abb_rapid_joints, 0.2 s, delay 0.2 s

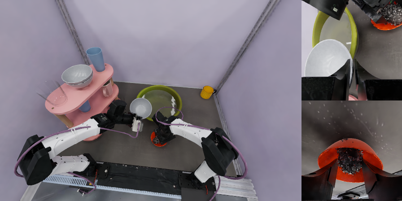R joints 44 95 59 -48 8 102, 215 -79 41, 15 -1 -99, -84 -53 -12, 51. L joints -35 72 47 -11 29 67, 277 48 172, 30 -81 -51, -76 12 -64, 7. Camera -87 -35 827, 62 4 -79, 9 -100 2
T_ROB_R: MoveAbsJ [44.5,95.0,59.4,-47.8,7.9,102.4], vmax, fine, tool0;
T_ROB_R: g_MoveTo 50.8;
T_ROB_L: MoveAbsJ [-35.4,71.7,47.2,-11.1,28.8,67.4], vmax, fine, tool0;
T_ROB_L: g_MoveTo 7.0;

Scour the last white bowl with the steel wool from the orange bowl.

T_ROB_R: MoveAbsJ [44.4,95.7,58.4,-46.1,8.3,102.3], vmax, fine, tool0;
T_ROB_R: g_MoveTo 51.8;
T_ROB_L: g_MoveTo 0.0;
